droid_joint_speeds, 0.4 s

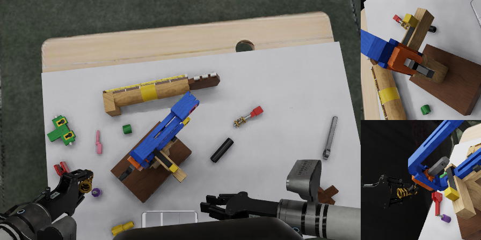R joints -26 96 -124 -97 103 52 -51, 129 -42 211, 22 87 -45, 41 -50 -76, 22. L joints 30 -86 115 120 122 43 -72, 202 202 191, 43 -43 -80, -79 25 -56, 26. Camera 147 14 1018, 19 -2 -98, -11 -99 0

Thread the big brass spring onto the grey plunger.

[0.00, 0.00, 0.00, 0.00, 0.00, 0.00, 0.00, 0.65, -0.14, -0.06, 0.06, 0.25, 0.32, 0.00, 0.19, 1.00]
